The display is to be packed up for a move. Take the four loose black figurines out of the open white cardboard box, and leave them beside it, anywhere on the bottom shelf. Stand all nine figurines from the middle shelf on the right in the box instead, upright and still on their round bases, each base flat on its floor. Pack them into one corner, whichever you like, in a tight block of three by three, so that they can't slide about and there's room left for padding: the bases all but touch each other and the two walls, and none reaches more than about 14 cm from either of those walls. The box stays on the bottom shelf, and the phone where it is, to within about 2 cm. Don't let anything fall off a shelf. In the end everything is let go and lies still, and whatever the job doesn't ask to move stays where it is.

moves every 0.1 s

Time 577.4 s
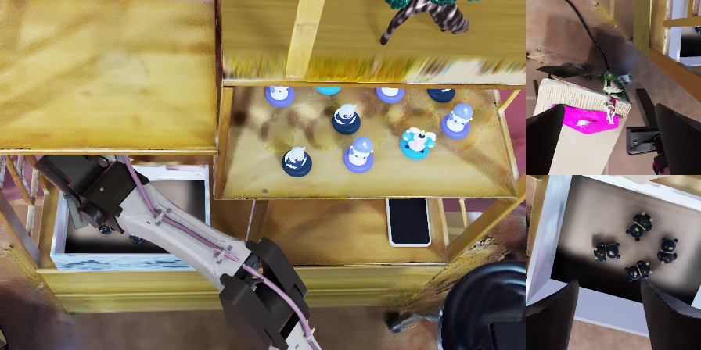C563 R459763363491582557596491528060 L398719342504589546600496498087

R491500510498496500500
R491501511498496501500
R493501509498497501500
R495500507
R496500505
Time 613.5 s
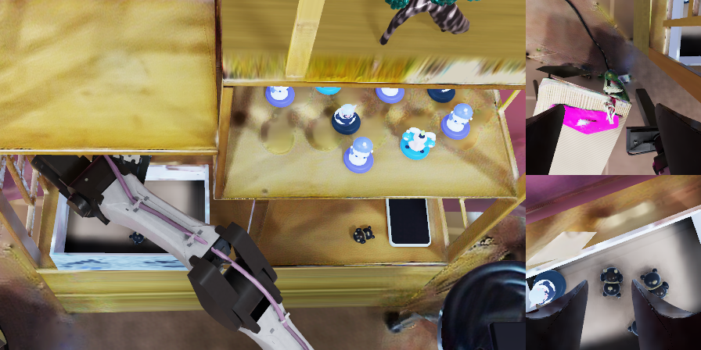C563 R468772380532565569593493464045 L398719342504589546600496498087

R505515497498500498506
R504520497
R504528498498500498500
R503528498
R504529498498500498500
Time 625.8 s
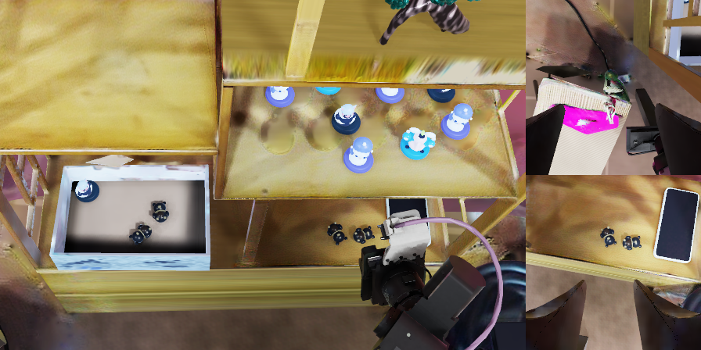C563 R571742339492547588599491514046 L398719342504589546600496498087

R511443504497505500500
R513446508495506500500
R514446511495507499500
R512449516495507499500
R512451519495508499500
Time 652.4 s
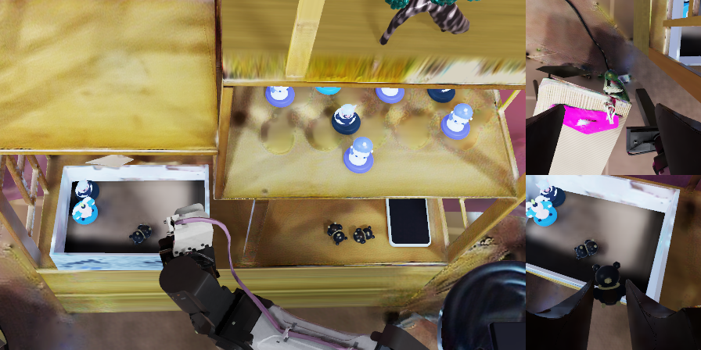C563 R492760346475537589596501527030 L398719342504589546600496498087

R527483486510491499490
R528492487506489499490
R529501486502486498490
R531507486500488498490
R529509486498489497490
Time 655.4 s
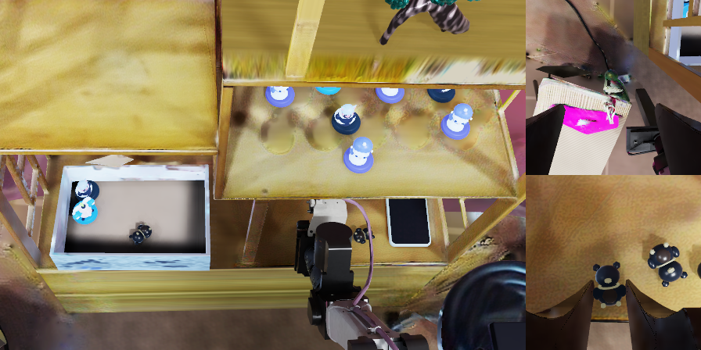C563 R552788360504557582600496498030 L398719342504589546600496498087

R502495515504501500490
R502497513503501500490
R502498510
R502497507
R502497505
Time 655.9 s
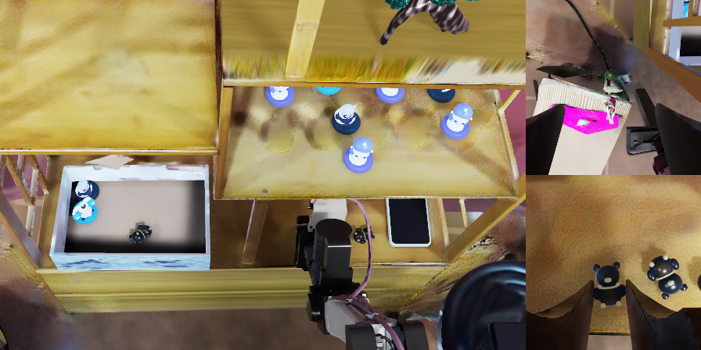C563 R552788363504554584600496498030 L398719342504589546600496498087

R502497505
R502497505
R502497505
R501497504
R501497504
R501497503
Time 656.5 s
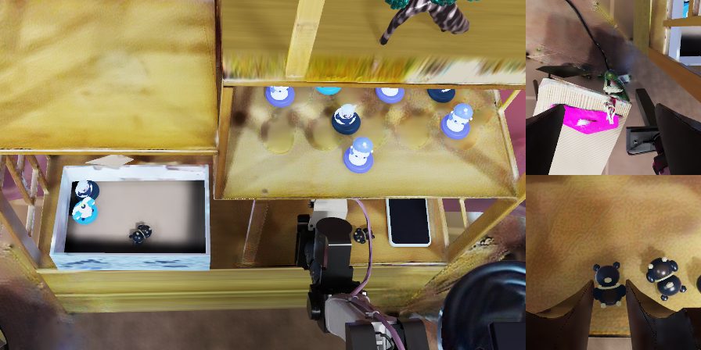C563 R552788364504555584600496497030 L398719342504589546600496498087

R501497503
R500497503
R500497502
R500497502
R500497502
R500497502501500499516
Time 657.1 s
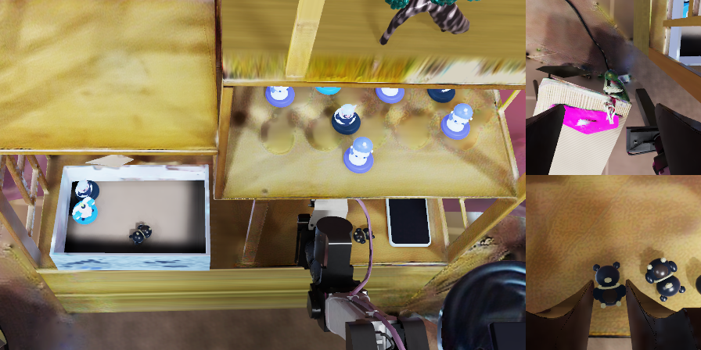C563 R552788364505555583600496497031 L398719342504589546600496498087

R500497502501500499516
R500498502501500500513
hold
hold
hold
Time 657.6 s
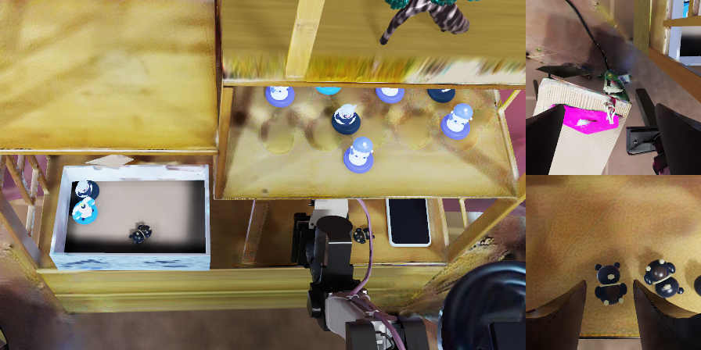C563 R552787364505555584600496497045 L398719342504589546600496498087

R499487499506500500500
R499475499510500500500
R500466495513500501500
R501471487511500501500
R499480472506497500500
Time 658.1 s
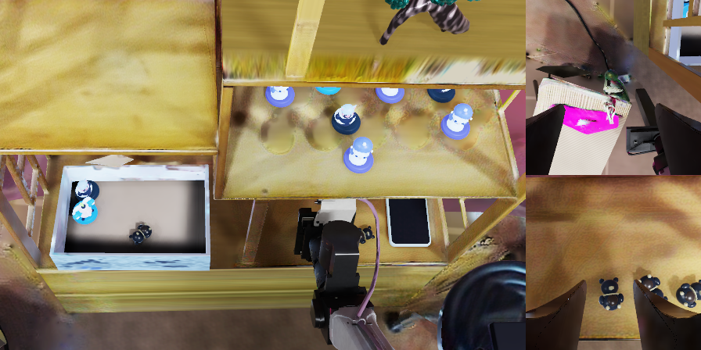C563 R552774365505541591600498496045 L398719342504589546600496498087

R497482463503495500500
R496476462504494499500
R494469465505492499500
R495467463501492499500
R495460464498492499500
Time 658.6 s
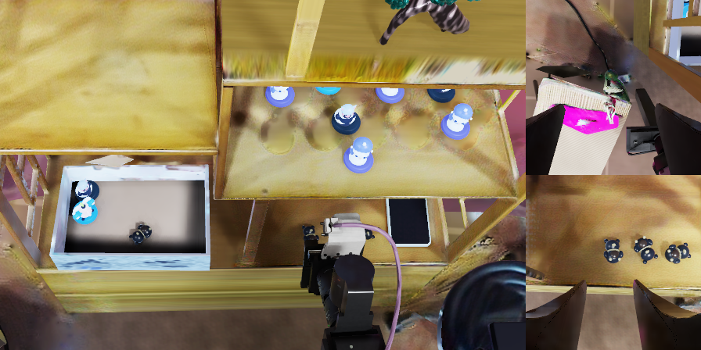C563 R553765349501542591600496500045 L398719342504589546600496498087

R495452473499493499500
R495453479498493499500
R497458483495494499500
R498456488495495499500
R498448497496496500500
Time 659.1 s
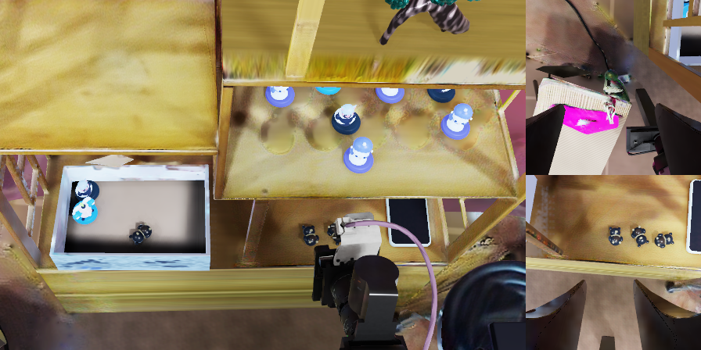C563 R553744337498549587600495505045 L398719342504589546600496498087

R499445502495497500500
R500442509496498500500
R500441513497498500500
R500444518496500500500
R500447521495502500500
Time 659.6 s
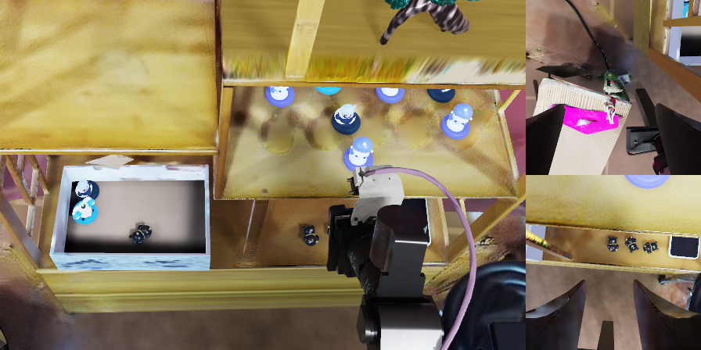C563 R554718341499555583600494505045 L398719342504589546600496498087

R501459523494504500500
R502470522494506500500
R504484518492510501500
R506494516490514501500
R506498514492514501500
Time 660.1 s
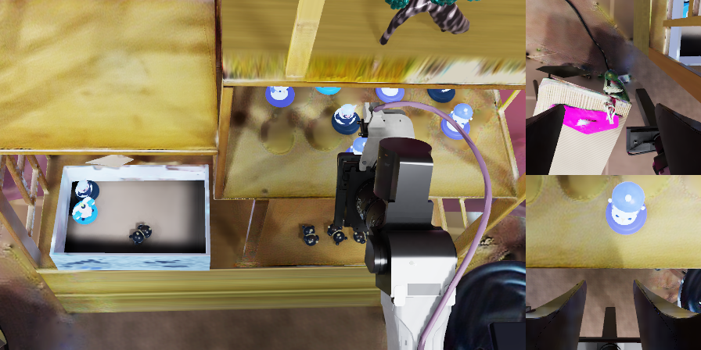C563 R556708350507565575600494496045 L398719342504589546600496498087

R505500514494513501500
R503501510496509501500
R502502508497507501500
R501502507497506501500
R500503506497505501500
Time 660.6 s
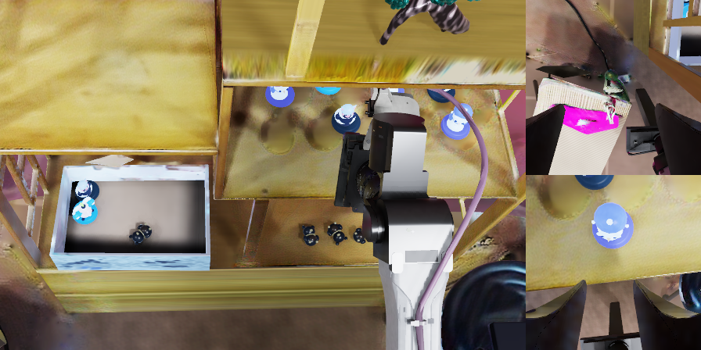C563 R558708354515569571599493486045 L398719342504589546600496498087

R499505507497505501500
R499505507497505501500
R498505507497505501500
R498504505498504501500
R498503502
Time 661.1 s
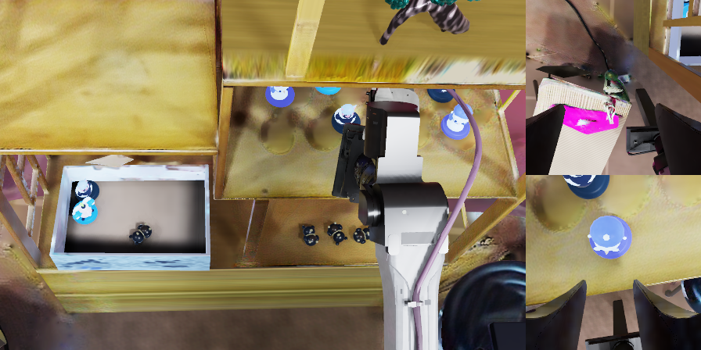C563 R558709357518571568598493481045 L398719342504589546600496498087

R498502500
R498502500
R497502500
R497502500
R498502500
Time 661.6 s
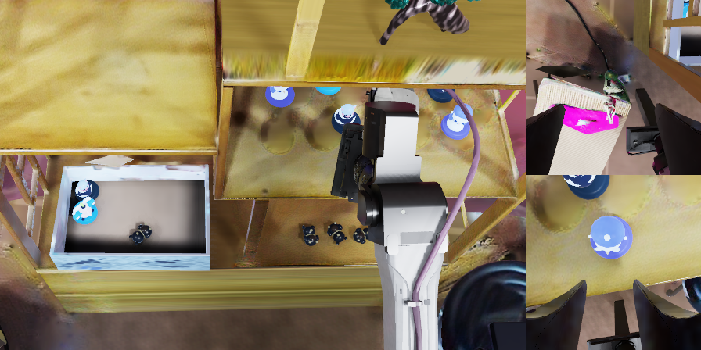C563 R558709357518571568598494480045 L398719342504589546600496498087

R499502500
hold
hold
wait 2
R501501504499500500508
R502502508499500500508
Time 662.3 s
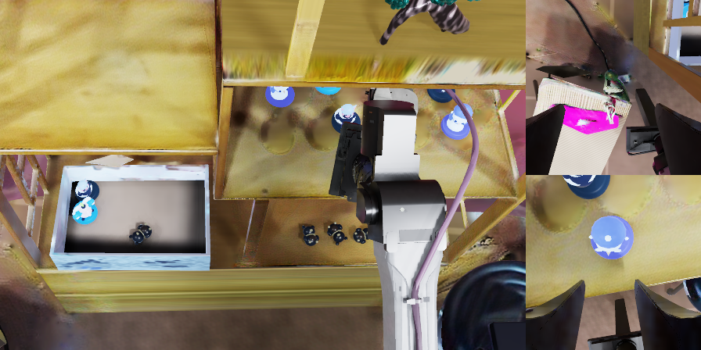C563 R558710357518572567598494480050 L398719342504589546600496498087

R503502517500500500506
R504500521
R504497523
R504496520
R504496517
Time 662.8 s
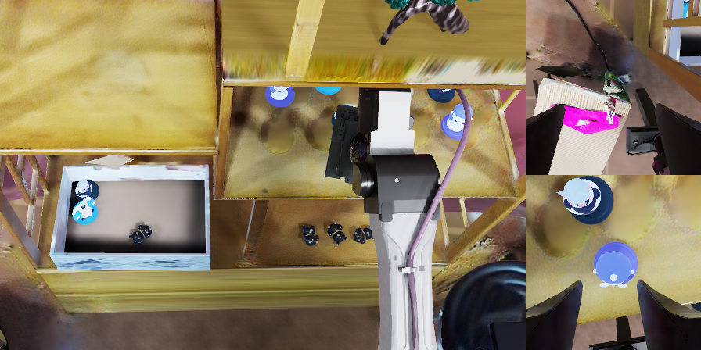C563 R557712364519573566598493479053 L398719342504589546600496498087

R504496514
R504495513502498500500
R504495513502498500500
R503496512502498500500
R503497511502498500500
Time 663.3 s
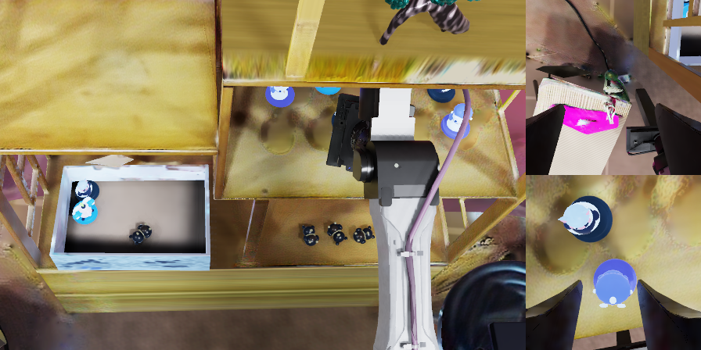C563 R558712368520573566597493479053 L398719342504589546600496498087

R503497510503498500500
R503496507503498500500
R502497504
R502497503
R502497503
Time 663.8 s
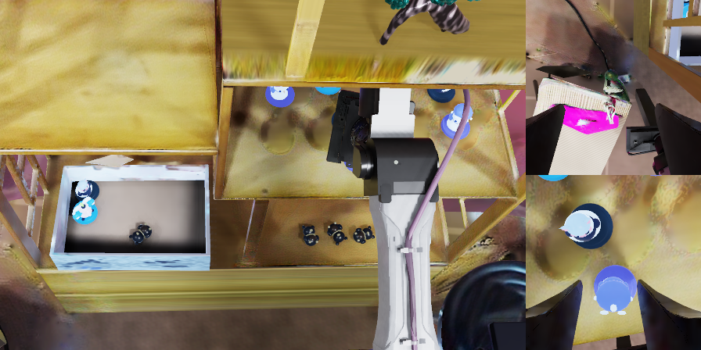C563 R558711370520572566597493479053 L398719342504589546600496498087

R502497503
R501498503
R500498502
hold
hold
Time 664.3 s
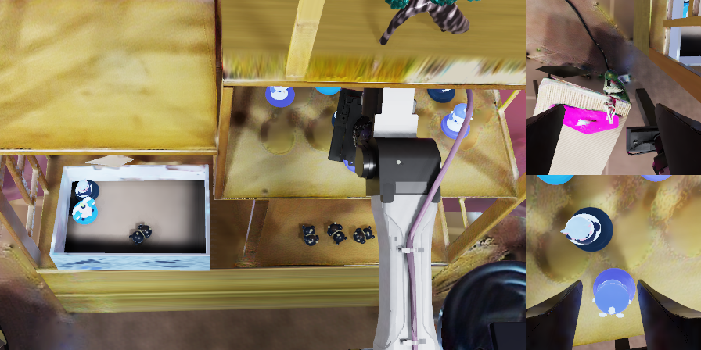C563 R559711371518571568598493481053 L398719342504589546600496498087

hold
hold
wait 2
R500501500500500500460
R500501500500500500460
R500501499499500500477
